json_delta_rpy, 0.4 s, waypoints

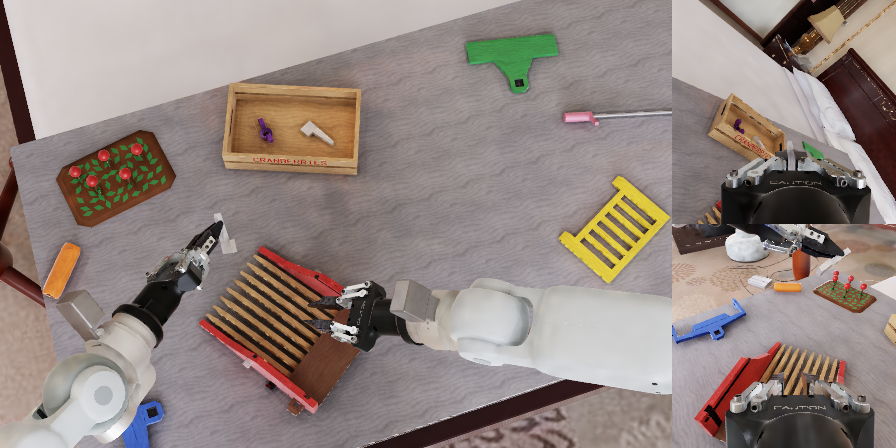R 459 -25 213, 36 68 -64, 88 -48 -2, 23. L 587 75 300, 69 -64 -33, -25 -64 73, 8. Camera 164 15 1458, 32 -8 -95, -25 -97 0

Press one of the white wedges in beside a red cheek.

{"right": {"position": {"x": 5.7, "y": 11.7, "z": 20.8}, "rotation": {"roll": 10.3, "pitch": -0.9, "yaw": -10.3}, "grip": 0.24}, "left": {"position": {"x": -3.1, "y": -13.2, "z": 3.2}, "rotation": {"roll": -2.0, "pitch": -0.5, "yaw": 0.0}, "grip": 0.00}}
